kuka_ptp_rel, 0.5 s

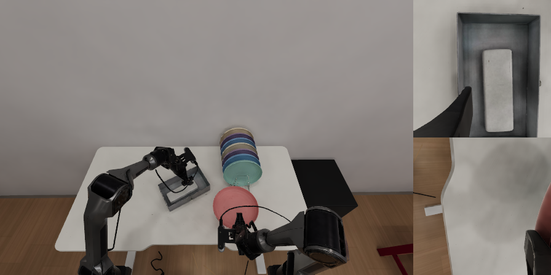R joints 69 89 -19 -69 30 42, 160 -155 140, 46 0 -89, 89 0 46, 4. L joints -26 119 -85 -14 44 41, 400 68 171, 15 -28 -95, -86 -51 2, 100. Camera -96 -31 1005, 66 0 -75, -1 -100 0

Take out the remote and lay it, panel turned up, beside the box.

R: GRIP(0.0)
L: PTP_REL {A1 -2.48, A2 12.64, A3 -12.49, A4 8.74, A5 8.01, A6 -9.28}
L: GRIP(91.0)
